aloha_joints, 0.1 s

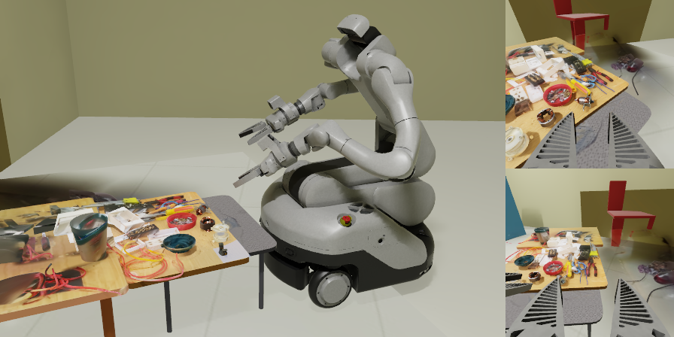R joints -130 -13 16 -164 22 -19 -9, 336 -270 239, 91 0 -42, 0 -100 -1, 98. L joints 49 40 41 -142 -54 51 38, 435 -58 143, 67 -47 -58, -58 -81 -1, 59. Camera 1018 1690 864, -32 -88 -34, -94 34 0
[0.855, 0.693, 0.710, -2.478, -0.944, 0.898, 0.666, 0.49, -2.265, -0.231, 0.284, -2.871, 0.391, -0.337, -0.155, 0.82]

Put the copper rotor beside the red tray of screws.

done
